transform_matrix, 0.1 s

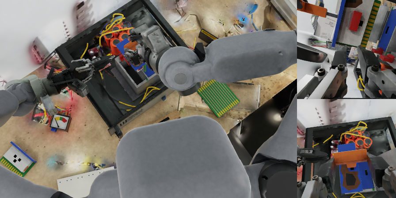R 461 5 304, 60 29 -75, 43 -90 0, 48. L 472 86 213, 31 -95 -9, -26 1 -97, 17. Camera 4 45 1293, 28 -5 -96, -19 -98 0
right matrix: 0.676 0.433 0.596 0.461 0.324 -0.901 0.287 0.005 0.662 -0.001 -0.750 0.304; gripper: 0.048
left matrix: -0.916 -0.256 0.309 0.472 -0.322 0.008 -0.947 0.086 0.239 -0.967 -0.090 0.213; gripper: 0.017

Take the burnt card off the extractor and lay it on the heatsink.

right matrix: 0.675 0.433 0.597 0.461 0.325 -0.901 0.286 0.005 0.662 0.001 -0.749 0.304; gripper: 0.002
left matrix: -0.963 -0.119 0.243 0.469 -0.247 0.017 -0.969 0.086 0.112 -0.993 -0.046 0.210
